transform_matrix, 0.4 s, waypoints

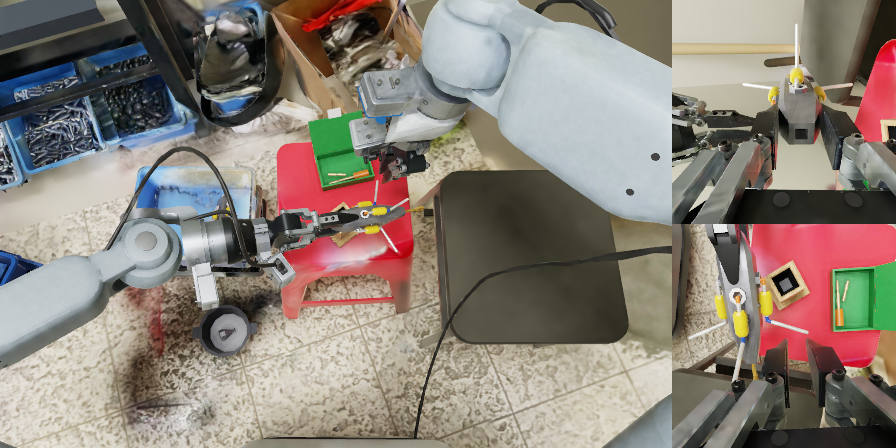R 454 -62 599, -4 21 -98, 98 22 0, 15. L 392 -8 566, 22 -95 -22, -5 21 -98, 29. Camera 154 3 1285, 31 1 -95, 0 -100 -1
right matrix: -0.215 0.976 -0.042 0.454 0.954 0.220 0.206 -0.062 0.210 0.004 -0.978 0.599; gripper: 0.015
left matrix: -0.974 -0.051 0.220 0.392 -0.226 0.210 -0.951 -0.008 0.002 -0.976 -0.216 0.566; gripper: 0.029

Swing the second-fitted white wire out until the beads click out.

right matrix: -0.216 0.975 -0.051 0.452 0.955 0.222 0.198 -0.060 0.204 -0.006 -0.979 0.583; gripper: 0.016
left matrix: -0.975 -0.051 0.218 0.392 -0.224 0.206 -0.953 -0.008 0.004 -0.977 -0.213 0.566; gripper: 0.000
